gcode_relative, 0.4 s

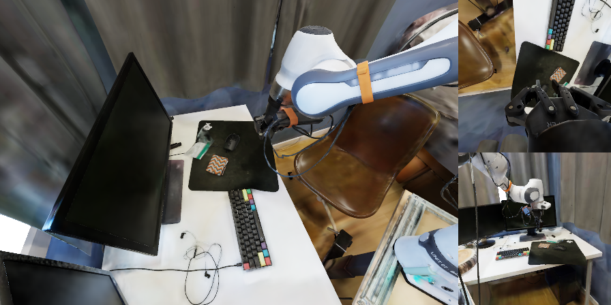R 606 100 251, 10 11 -99, 46 87 15, 33. Camera 378 518 746, 43 -43 -79, -71 -71 0

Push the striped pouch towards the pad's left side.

G91 G1 X104.0 Y25.6 Z-81.7 A3.0 B-6.5 C-14.5 S0.0
